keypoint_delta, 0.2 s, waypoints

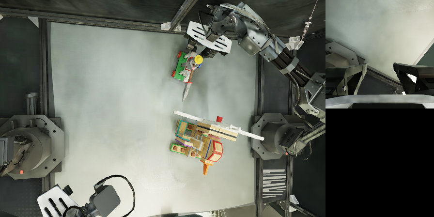R 267 621 171, -6 98 -17, -95 0 32, 39. L -108 513 -253, 1 100 -5, 51 -5 -86, 50. Camera 711, 24 97 -4, 97 -24 0

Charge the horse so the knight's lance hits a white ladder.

R500504499496500500504500496 L500500500502499496498500504
